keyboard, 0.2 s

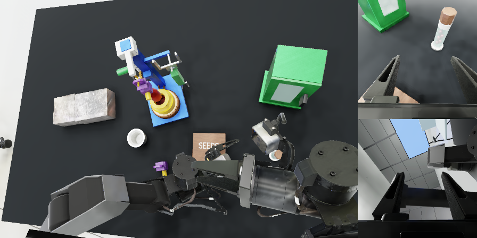R -57 393 -17, -98 9 18, 2 93 -38, 56. L 18 647 17, 82 38 43, 46 0 -89, 77. Camera 703, -23 96 18, 97 23 0

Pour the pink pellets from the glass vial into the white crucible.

R> z2 L> d15 f3 s4 l1
